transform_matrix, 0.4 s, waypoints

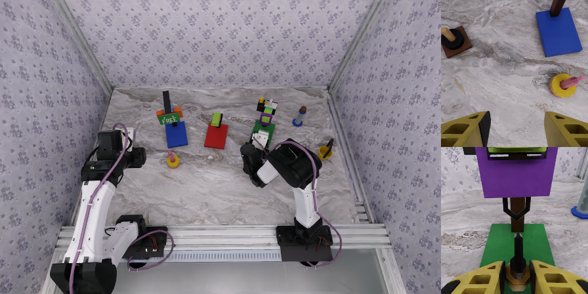R 403 -174 63, 93 -33 -19, -33 -94 0, 17. L 249 311 199, 64 2 -77, 2 -100 0, 43. Camera -169 -1 957, 50 0 -86, 0 -100 -1
right matrix: 0.183 -0.332 0.925 0.403 -0.063 -0.943 -0.326 -0.174 0.981 0.002 -0.193 0.063; gripper: 0.017
left matrix: 0.767 0.023 0.641 0.249 0.015 -1.000 0.018 0.311 0.641 -0.004 -0.767 0.199; gripper: 0.043

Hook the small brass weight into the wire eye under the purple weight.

right matrix: 0.170 -0.335 0.927 0.417 -0.069 -0.942 -0.328 -0.179 0.983 -0.009 -0.183 0.063; gripper: 0.003
left matrix: 0.764 0.030 0.644 0.249 0.018 -1.000 0.025 0.311 0.645 -0.007 -0.764 0.199; gripper: 0.042
